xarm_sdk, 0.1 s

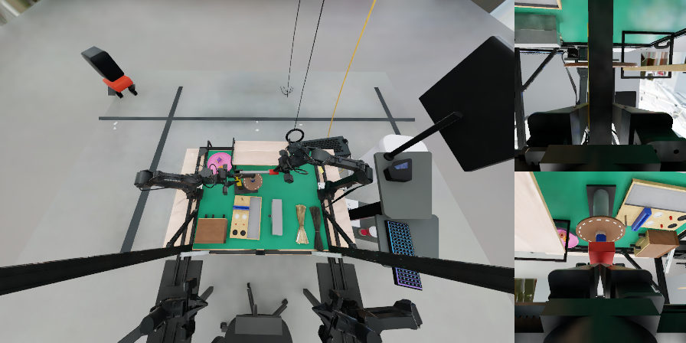R 63 -83 271, -7 75 -66, -100 -10 -1, 0. L 39 144 190, 9 -98 -19, 100 9 0, 25. Camera -281 18 1024, 41 0 -91, 1 -100 0
right.set_servo_cartesian([62.8, -82.9, 270.9, -179.5, 48.9, -83.9])
right.set_gripper_position(0)
left.set_servo_cartesian([39.3, 144.0, 190.1, -179.7, 79.0, 95.7])
left.set_gripper_position(265)

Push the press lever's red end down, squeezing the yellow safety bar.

right.set_servo_cartesian([62.8, -84.3, 296.8, -179.8, 47.6, -84.2])
left.set_servo_cartesian([39.3, 144.0, 190.1, -179.8, 78.9, 95.6])
left.set_gripper_position(128)
